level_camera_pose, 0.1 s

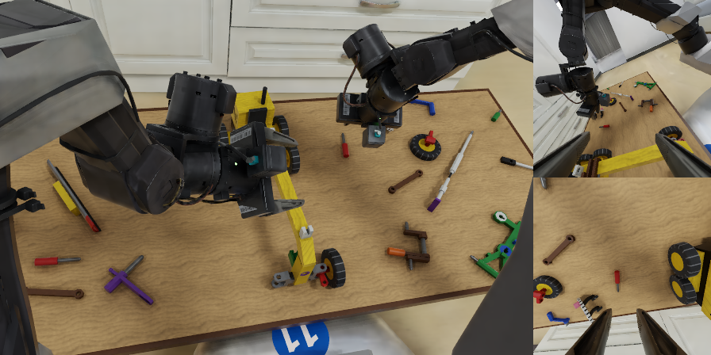R 236 575 546, -1 90 43, -100 -1 1, 29. L 87 459 335, 79 48 38, 17 42 -89, 76. Camera 992, 10 81 57, 99 -12 0
R559644386499590543400499501029 L522615334579548538517542411076

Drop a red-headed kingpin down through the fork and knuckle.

R561652386501591541400500501029 L522615334579549538517542411077
